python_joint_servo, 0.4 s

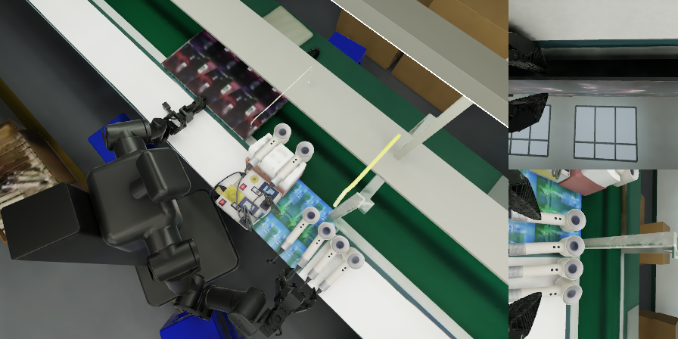R joints 7 -10 -46 -131 26 50 87, 377 -449 295, 76 29 -57, 37 -93 1, 95. L joints 19 26 11 -59 123 7 -38, 347 570 44, 93 34 -12, 11 4 99, 29. Camera 212 -354 1559, 13 28 -95, 90 -43 -1
right.servo_j([0.121, -0.180, -0.807, -2.279, 0.450, 0.877, 1.518])
right.gripper.move(0.095)
left.servo_j([0.330, 0.449, 0.192, -1.038, 2.149, 0.126, -0.662])
left.gripper.move(0.029)

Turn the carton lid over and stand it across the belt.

left.servo_j([0.632, 0.378, 0.269, -1.336, 2.158, 0.082, -0.644])
left.gripper.move(0.049)
